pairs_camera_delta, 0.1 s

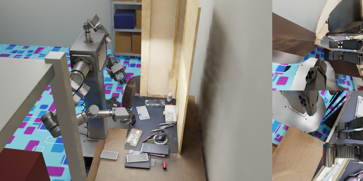R -103 226 1903, -12 69 71, -97 -22 5, 84, tips -60 -47 147, -83 -140 146, -63 -166 144, -6 -90 64. L -126 -71 2193, 22 83 52, 64 28 -72, 21, tips -57 92 118, -57 116 114, -34 142 123, -11 105 31. Camera 1291, 0 -83 -56

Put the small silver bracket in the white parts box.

R: position x=-3 y=+4 z=-4 rotation rx=+0.0 ry=-3.7 rz=-2.5 thumb thumb_x=+0 thumb_y=+0 thumb_z=+0 index index_x=+0 index_y=+0 index_z=+0 | L: position x=+0 y=+0 z=+0 grip=+1 thumb thumb_x=+0 thumb_y=+1 thumb_z=-1 index index_x=+0 index_y=+0 index_z=+0 middle middle_x=+0 middle_y=-1 middle_z=+0 ring ring_x=+0 ring_y=+0 ring_z=+0
